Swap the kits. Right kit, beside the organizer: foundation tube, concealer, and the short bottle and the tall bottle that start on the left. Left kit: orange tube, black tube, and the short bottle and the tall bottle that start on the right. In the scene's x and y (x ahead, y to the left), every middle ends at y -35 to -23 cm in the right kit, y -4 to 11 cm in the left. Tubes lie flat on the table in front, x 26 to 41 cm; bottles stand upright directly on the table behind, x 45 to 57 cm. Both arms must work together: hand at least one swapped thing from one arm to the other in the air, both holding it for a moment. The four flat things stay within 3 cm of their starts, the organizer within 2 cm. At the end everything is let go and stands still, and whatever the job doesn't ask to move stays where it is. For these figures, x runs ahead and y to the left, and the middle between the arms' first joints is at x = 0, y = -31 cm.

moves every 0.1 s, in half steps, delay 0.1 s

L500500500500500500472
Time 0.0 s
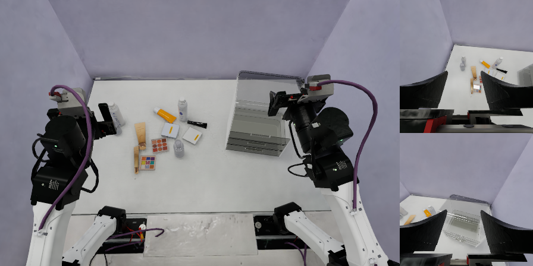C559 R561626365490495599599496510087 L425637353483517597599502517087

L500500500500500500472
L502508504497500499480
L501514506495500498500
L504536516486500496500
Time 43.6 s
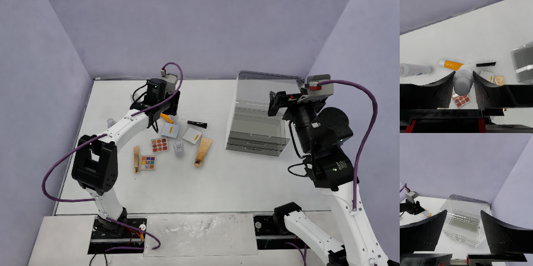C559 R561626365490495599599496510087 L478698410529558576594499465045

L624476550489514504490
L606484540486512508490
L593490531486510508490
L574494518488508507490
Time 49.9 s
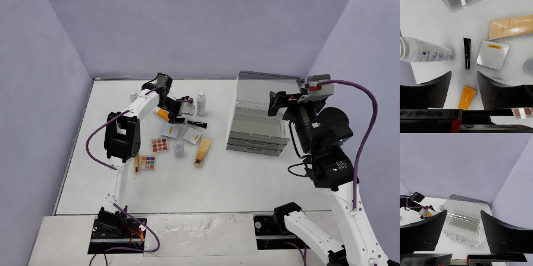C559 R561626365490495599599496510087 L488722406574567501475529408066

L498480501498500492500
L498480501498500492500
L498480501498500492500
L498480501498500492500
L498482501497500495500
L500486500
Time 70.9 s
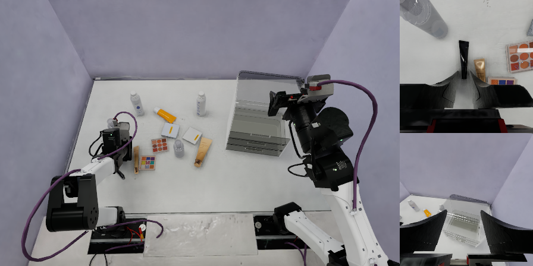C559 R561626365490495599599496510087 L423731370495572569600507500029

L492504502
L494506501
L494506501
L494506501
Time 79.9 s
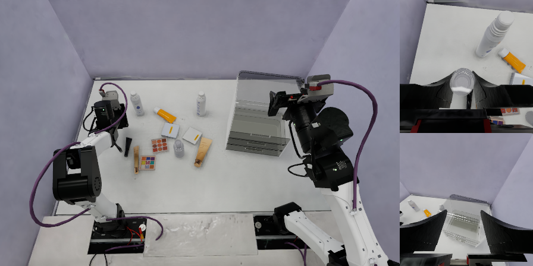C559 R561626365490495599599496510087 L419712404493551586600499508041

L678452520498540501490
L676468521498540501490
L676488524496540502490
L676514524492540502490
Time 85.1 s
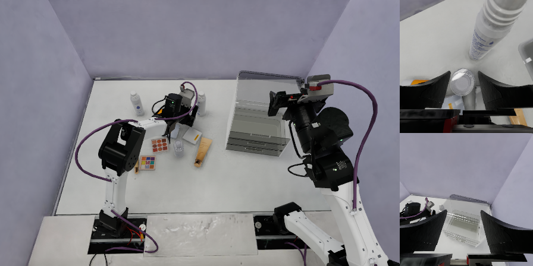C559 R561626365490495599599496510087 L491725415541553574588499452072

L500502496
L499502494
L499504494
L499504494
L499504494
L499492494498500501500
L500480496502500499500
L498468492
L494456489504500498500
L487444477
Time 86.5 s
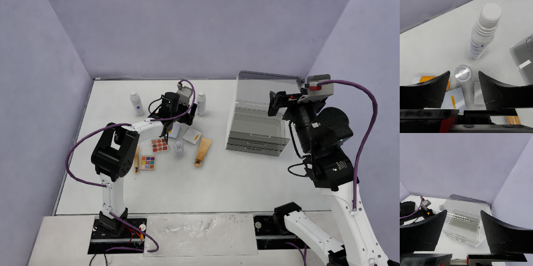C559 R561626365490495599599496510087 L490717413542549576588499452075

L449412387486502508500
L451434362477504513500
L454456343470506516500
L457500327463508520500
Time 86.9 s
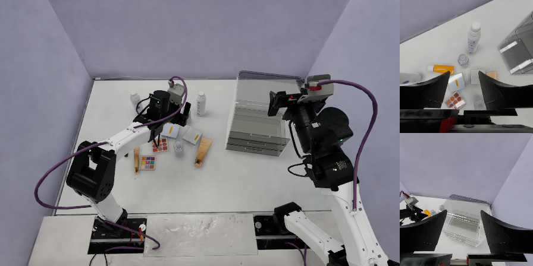C559 R561626365490495599599496510087 L484699400543547577587500451075

L455534319458508523500
L454566334457506526500
L452580351459504525500
L458576382466500521500
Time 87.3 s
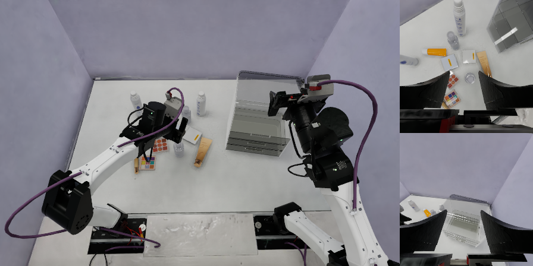C559 R561626365490495599599496510087 L481695374545558568583499445075

L460568403471498518500
L468550433478496514500
L473536451482494510500
L477526467486494508500
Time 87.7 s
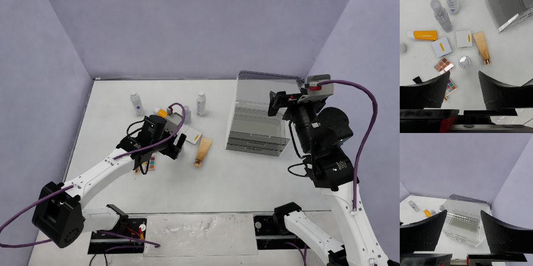C559 R561626365490495599599496510087 L478703362543566561581500442075

L479522475487492505500
L481518478489494504500
L481516478489492504500
L482516480489494504500
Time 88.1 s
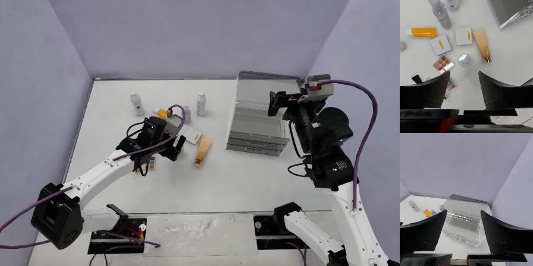C559 R561626365490495599599496510087 L477703361543567560581500442075

L482514480489494504500
L482516480489494504500
L482516480489494504500
L482516480489494504500
L482516480489494504500
L482516480489494504500
L484514484489494506500
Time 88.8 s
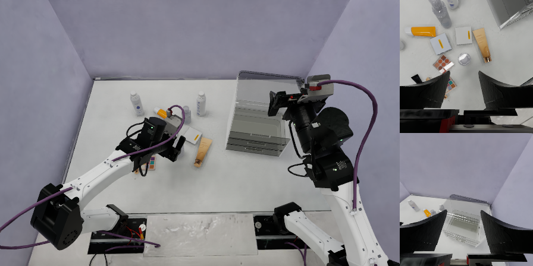C559 R561626365490495599599496510087 L477704360542568560582500442075

L489512488493496504500
L493508492495496503500
L496504497
L496504497
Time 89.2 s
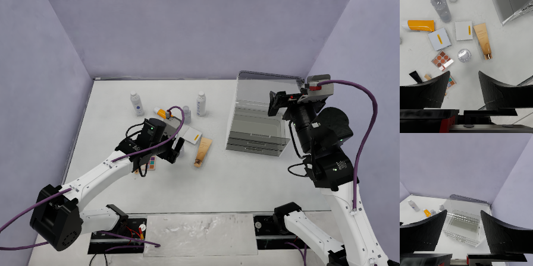C559 R561626365490495599599496510087 L475705359540570558583499444075

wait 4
L499506503
L502508504
L508522514
L514534522
L525554537
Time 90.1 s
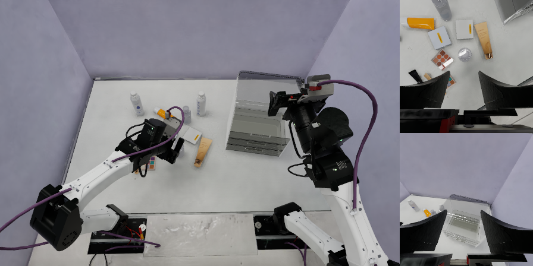C559 R561626365490495599599496510087 L475706359539571558583499445075

L534564550
L538564557
L539556558509500495500
L536542553511500494500
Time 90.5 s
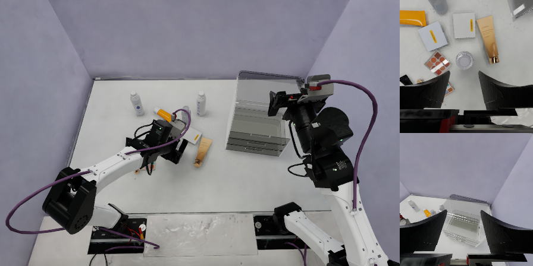C559 R561626365490495599599496510087 L478718363537575555583499445075

L533530548511500494500
L528520539510500492500
L526516534510502492500
L522508527508502493500
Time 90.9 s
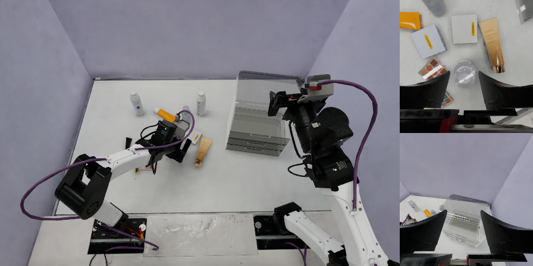C559 R561626365490495599599496510087 L481724367537574556584499445075

L517508523507502496500
L513506516
L512504514
L511504512
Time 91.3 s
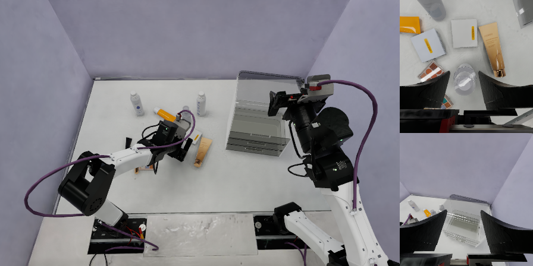C559 R561626365490495599599496510087 L482725369538573557584499445075

L510504510
L510504510
L510504510
L510504510
L509504509
L510504510
L510504510
L510504510
L510504510
L510502510
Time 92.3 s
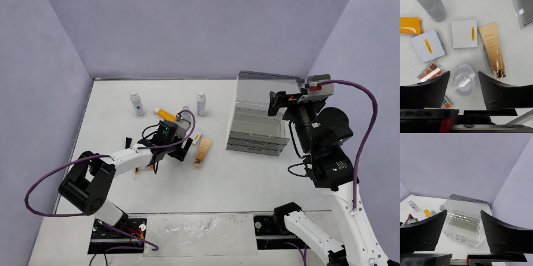C559 R561626365490495599599496510087 L482725369538572558584499445075

L508502510
L507498508
L506494506
L504494507
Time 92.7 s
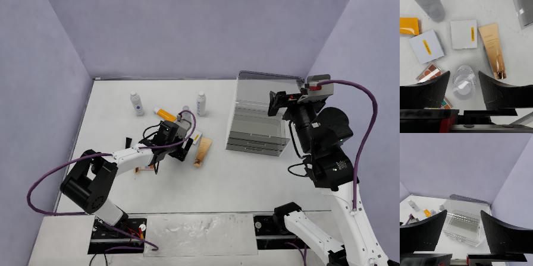C559 R561626365490495599599496510087 L482726370539572557583499445075

L503496505
L503496505
L503496505
L503496505
L503496505
L503496505
L502498504
L504498503
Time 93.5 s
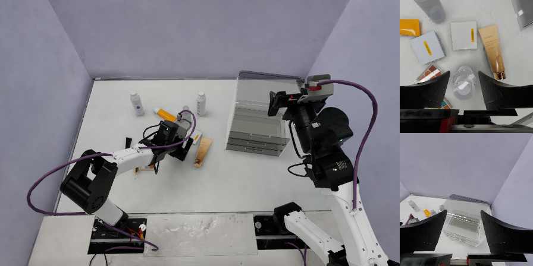C559 R561626365490495599599496510087 L483726370539571558583499445075

hold
L501498502500500500460
L501498502500500500460
L501498502500500500460
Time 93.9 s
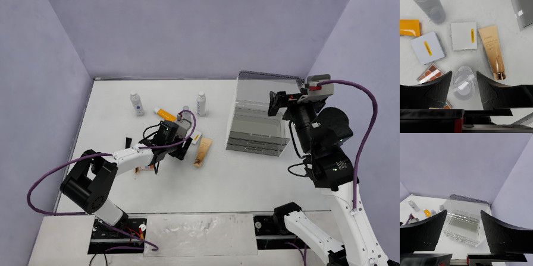C559 R561626365490495599599496510087 L483725370539571558583499445064

L501498502500500500460
L501498502500500500460
L501498502500500500460
hold
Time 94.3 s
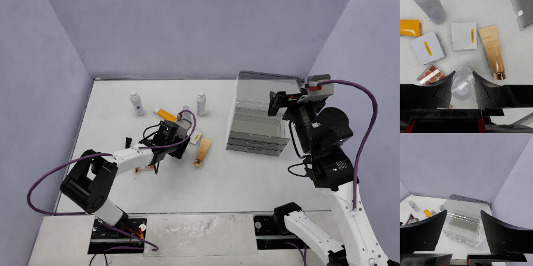C559 R561626365490495599599496510087 L483726370539571558583499445045

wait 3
L502490504504500498490
L503480505
L503468505504500495490
L503456505506500494490
L502436504506500494490
L502414504508500493490
L488388516511498494490
L473374526511494494490
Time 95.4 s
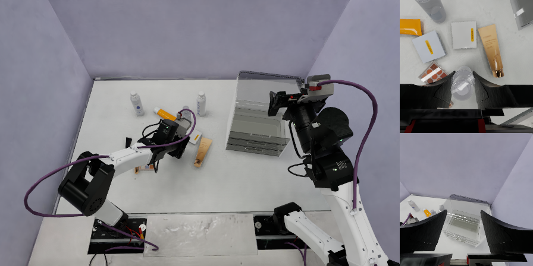C559 R561626365490495599599496510087 L482722370539572558583499445045

L432386547507488496490
L394408561504484498490
L361440575501480502490
L348462577499480503490
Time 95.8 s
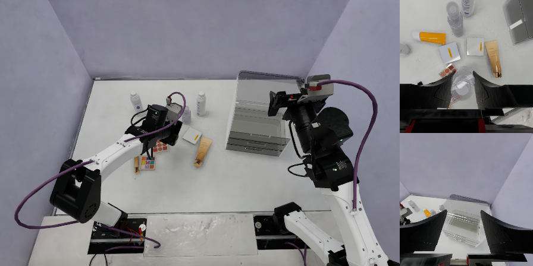C559 R561626365490495599599496510087 L473707379535569563588499453045

L351478582501482502490
L353492590501484502490
L356512591501484502490
L357520593500486500490
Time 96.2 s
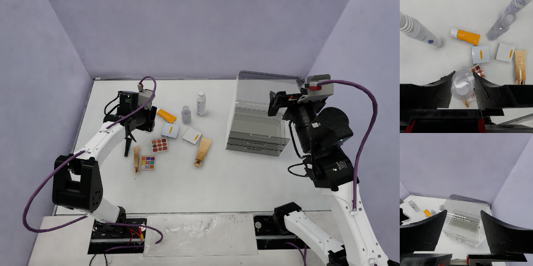C559 R561626365490495599599496510087 L447706393522571567595500469045

L365528591503486501490
L373530593506488499490
L394530581509490500490
L412526576512494500490
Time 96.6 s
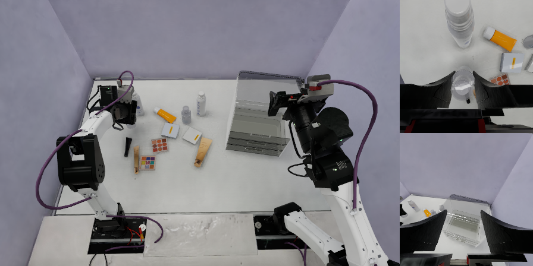C559 R561626365490495599599496510087 L425716405513575564598499481045

L439518563514498501490
L457512554516500500490
L476502543518504499490
L485494536518504499490
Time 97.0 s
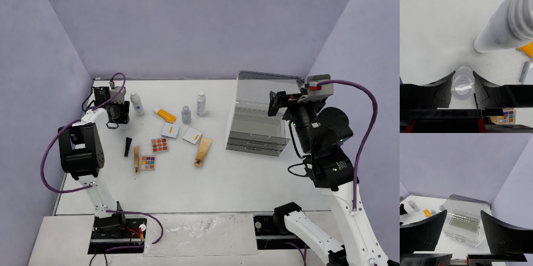C559 R561626365490495599599496510087 L415725410510577564599499486045

L489494526513504499490
L492498518509504500490
L492498511507504501490
L493498508506504499490
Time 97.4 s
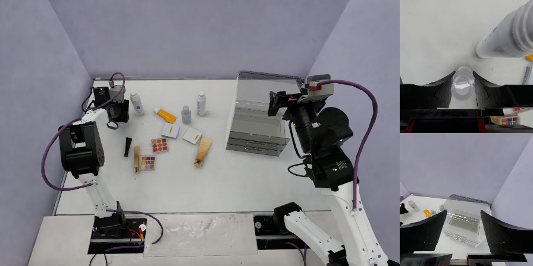C559 R561626365490495599599496510087 L414726413510573567599499486045

L492498507504504500490
L493498504
L493498504
L493498504
L493498504
L493498504
L493498504
L493498504
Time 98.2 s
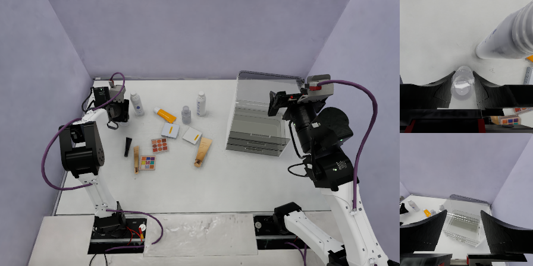C559 R561626365490495599599496510087 L414726414510573568599500485045

L494498501
L496498500
hold
hold
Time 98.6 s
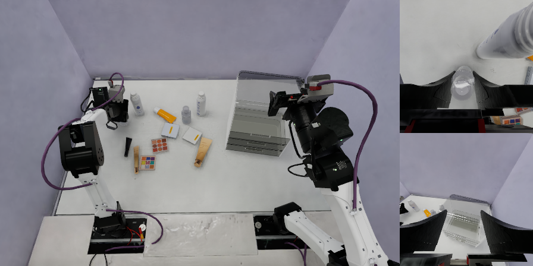C559 R561626365490495599599496510087 L414726414511572569599499484045

hold
L498498501502500499522
L500498500502500499522
L500498500502500499521
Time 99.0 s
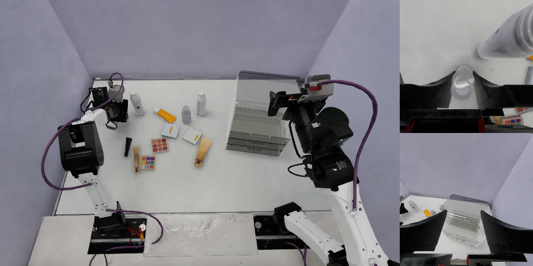C559 R561626365490495599599496510087 L413726414511572569599500484045

hold
L503502496
L503504494
L503504494
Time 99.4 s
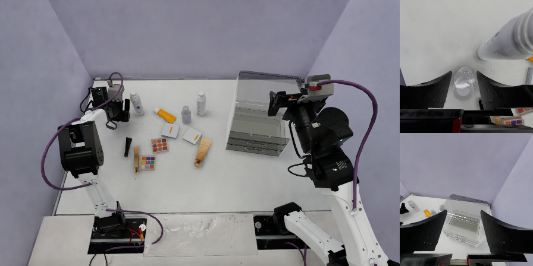C559 R561626365490495599599496510087 L413725415511571570599500484066

L503504494
L503504494
L503494494
L504482495502500499500
L502470492
L500456488504500500500
L500438475
L497420461
L498394439
L499386420
L510386410496494497500
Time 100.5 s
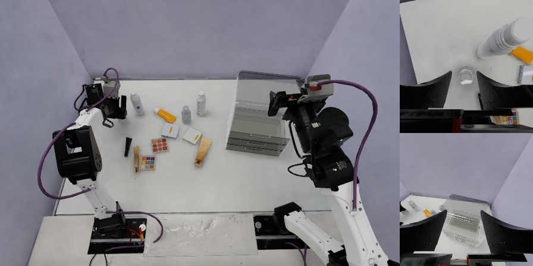C559 R561626365490495599599496510087 L412713413510567573599501485066

L518392405493488495500
L544424427492474490500
L564450451491460487500
L590484485493442483500
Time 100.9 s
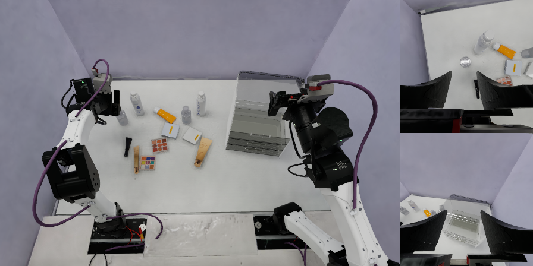C559 R561626365490495599599496510087 L413695404507564577599502490066

L609508506496430480500
L608522522500416479500
L597530535505406479500
L586544548508400482500
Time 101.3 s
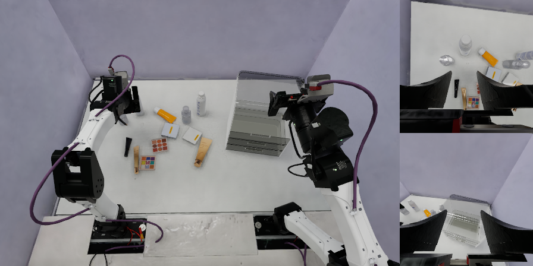C559 R561626365490495599599496510087 L433696406495566575599494512066

L581546551514398483500
L573552544514402488500
L565558535515408490500
L552558524512418493500
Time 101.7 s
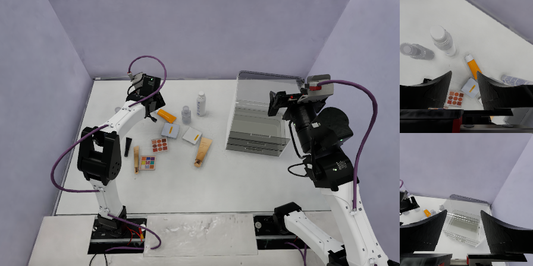C559 R561626365490495599599496510087 L449705415475566571589487544066

L539556513511426496500
L523542504509438500500
L514528497508448502500
L501514490506460506500
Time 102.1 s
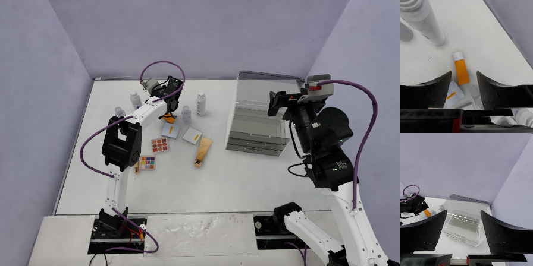C559 R561626365490495599599496510087 L460717422458566562569479569066

L497502486505470509500
L490496482501478511500
L489492483501484511500
L489490483501488513500
